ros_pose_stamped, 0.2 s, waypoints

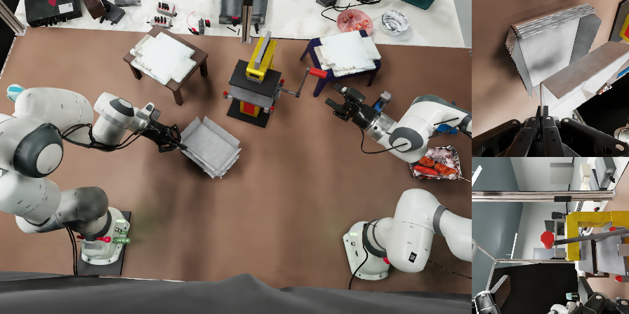R 449 -297 370, 61 79 0, 0 0 -100, 88. L 306 227 146, -24 -81 -54, 73 -51 45, 3. Camera -145 14 1286, 35 0 -94, 5 -100 2
right_pose: {position: {x: 0.4491, y: -0.2971, z: 0.3699}, orientation: {x: -0.669, y: 0.229, z: -0.230, w: 0.669}}
right_gripper: {position: 0.0880}
left_pose: {position: {x: 0.3061, y: 0.2274, z: 0.1459}, orientation: {x: 0.820, y: 0.309, z: -0.290, w: 0.384}}
left_gripper: {position: 0.0031}

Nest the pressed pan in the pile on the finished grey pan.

right_pose: {position: {x: 0.4489, y: -0.2973, z: 0.3700}, orientation: {x: -0.670, y: 0.226, z: -0.229, w: 0.669}}
left_pose: {position: {x: 0.3065, y: 0.2293, z: 0.0841}, orientation: {x: 0.819, y: 0.314, z: -0.287, w: 0.386}}
left_gripper: {position: 0.0004}
